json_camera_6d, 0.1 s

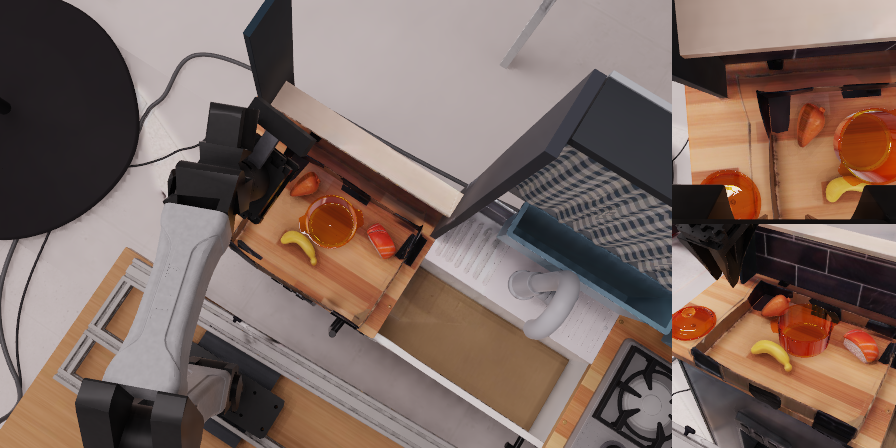R -121 -38 856, 22 -14 97, 78 62 -9, 29. Camera 953, 1 -15 -99
{"arm": {"position": [-0.121, -0.038, 0.856], "rotation": [0.582, -0.775, -0.247, 0.784, 0.615, -0.085], "gripper": 0.029}}

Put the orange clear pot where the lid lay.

{"arm": {"position": [-0.068, -0.018, 0.849], "rotation": [0.562, -0.791, -0.242, 0.800, 0.594, -0.086], "gripper": 0.032}}
